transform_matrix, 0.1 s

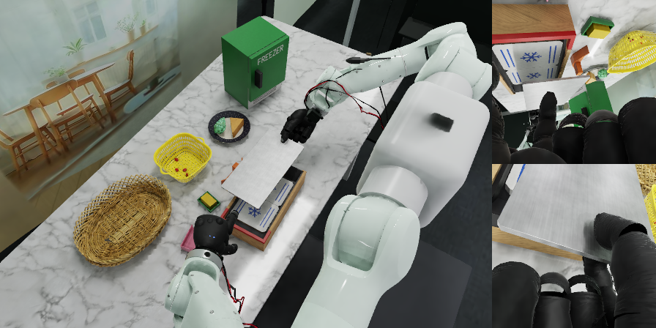R 355 -144 114, 41 91 -1, -2 2 100, 3, tips 14 -135 192, 6 -149 183, -9 -130 105, 7 -131 92, 23 -123 99. L 299 222 155, -8 -39 -92, 64 -73 26, 58, tips -44 110 208, -44 184 193, -21 130 100, -12 126 86, 11 123 92. Camera 24 545 1079, 32 -48 -82, -83 -55 0
right matrix: -0.911 -0.018 0.412 0.355 0.412 0.018 0.911 -0.144 -0.024 1.000 -0.009 0.114; gripper: 0.003; thumb: 0.014 -0.135 0.192; index: 0.006 -0.149 0.183; middle: -0.009 -0.130 0.105; ring: 0.007 -0.131 0.092; little: 0.023 -0.123 0.099
left matrix: 0.767 0.636 -0.079 0.299 0.562 -0.727 -0.393 0.222 -0.308 0.257 -0.916 0.155; gripper: 0.058; thumb: -0.044 0.110 0.208; index: -0.044 0.184 0.193; middle: -0.021 0.130 0.100; ring: -0.012 0.126 0.086; little: 0.011 0.123 0.092

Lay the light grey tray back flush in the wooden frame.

right matrix: -0.934 -0.010 0.356 0.336 0.356 0.022 0.934 -0.145 -0.017 1.000 -0.017 0.103; gripper: 0.000
left matrix: 0.767 0.636 -0.080 0.299 0.562 -0.728 -0.393 0.222 -0.308 0.256 -0.916 0.155; gripper: 0.059; thumb: -0.044 0.111 0.208
